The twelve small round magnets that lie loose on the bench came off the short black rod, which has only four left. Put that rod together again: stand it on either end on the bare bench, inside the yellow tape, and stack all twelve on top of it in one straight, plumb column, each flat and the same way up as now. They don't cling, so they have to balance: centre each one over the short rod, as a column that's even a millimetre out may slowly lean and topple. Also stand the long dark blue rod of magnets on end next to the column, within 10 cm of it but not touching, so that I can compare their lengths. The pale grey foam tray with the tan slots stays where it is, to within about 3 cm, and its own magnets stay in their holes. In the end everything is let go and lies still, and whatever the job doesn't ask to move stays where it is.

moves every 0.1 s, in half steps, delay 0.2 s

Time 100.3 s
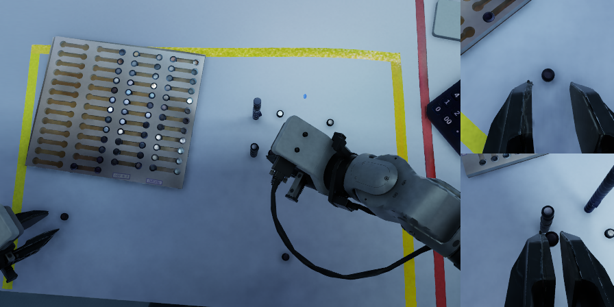C579 R509657281436569535549500587009e570609236 L431668259558569543561498421024e418607205

R490506503 L508516499
R490506503 L508514499
R492506503 L508514501
R492508503 L506514499
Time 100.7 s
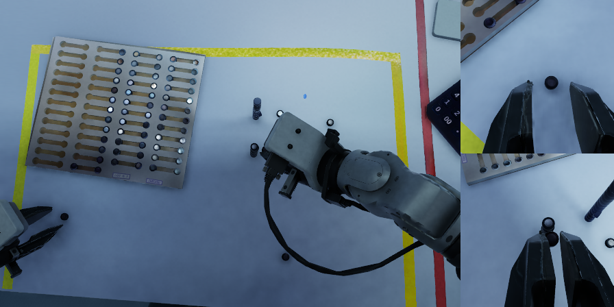C579 R507656282436568535548500588009e569610238 L432668260559569543560499420024e418608206

R492508503 L506512499
R492508503 L504512497
R492506503 L504512499
R490506503 L504512499
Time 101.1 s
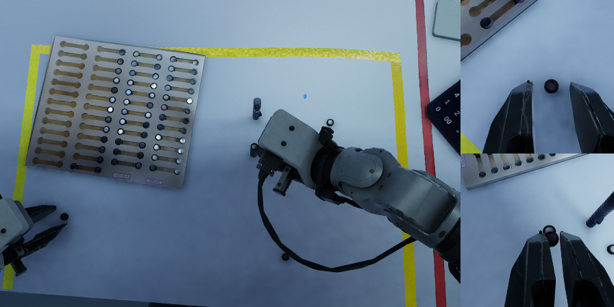C579 R505657283436568535548500588009e568611239 L433670261559569543560499420024e418610206

R490506503 L504512499
R494506501 L504510497
R500510500 L503510495
R500514498 L501510496
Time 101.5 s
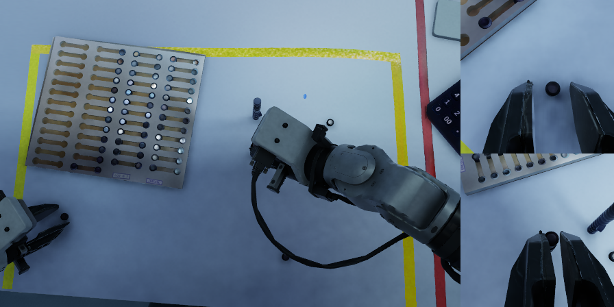C579 R504657284436568535548500588009e566612240 L434671261559569543560499420024e418611206

R500512498 L502508498
R500508498 L504506497
R502506498 L504506497
R502506498 L504504497
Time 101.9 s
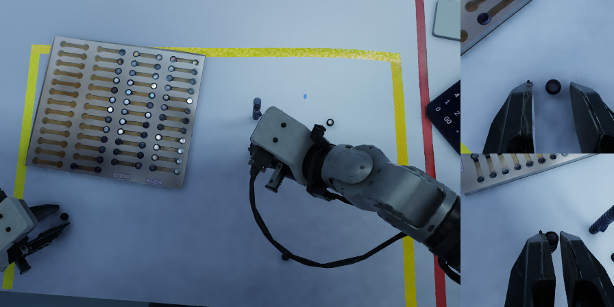C579 R503658284436568535549501587009e566612240 L434672261558569543561498421024e419611206

R502506498 L504504497
R502506498 L502504498
R502506498 L502504498
L502502498
